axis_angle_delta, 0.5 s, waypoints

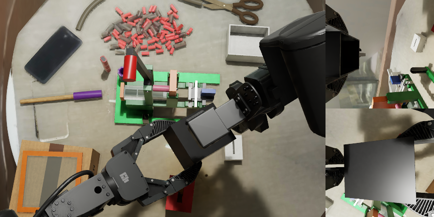R 293 -160 224, -3 8 -100, 94 33 0, 10. L 259 -62 253, 31 -88 -35, 94 33 0, 76. Camera 176 -3 1005, 20 -4 -98, -20 -98 0

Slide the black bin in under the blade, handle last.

right position: 0.0 0.0 0.0; rotation: 0.22 -0.49 0.84 0.5; gripper: 5.7
left position: 0.0 0.0 0.0; rotation: 0.60 0.80 -0.01 0.2; gripper: 3.5
